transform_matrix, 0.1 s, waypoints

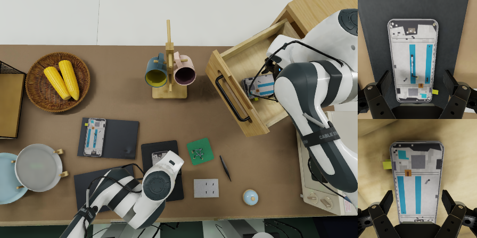R 690 -312 220, -1 0 -100, 99 16 -1, 88. L 381 66 29, 0 0 -100, 11 -99 0, 87. Camera 468 28 873, 16 -4 -99, -2 -100 3
right matrix: -0.162 0.987 -0.007 0.690 0.987 0.162 0.004 -0.312 0.005 -0.007 -1.000 0.220; gripper: 0.088
left matrix: 0.994 0.110 -0.003 0.381 0.110 -0.994 -0.002 0.066 -0.003 0.001 -1.000 0.029; gripper: 0.087

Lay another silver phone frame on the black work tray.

right matrix: -0.151 0.989 -0.003 0.690 0.989 0.151 0.004 -0.312 0.004 -0.002 -1.000 0.220; gripper: 0.087
left matrix: 0.995 0.095 -0.003 0.379 0.095 -0.995 -0.001 0.072 -0.003 0.000 -1.000 0.033
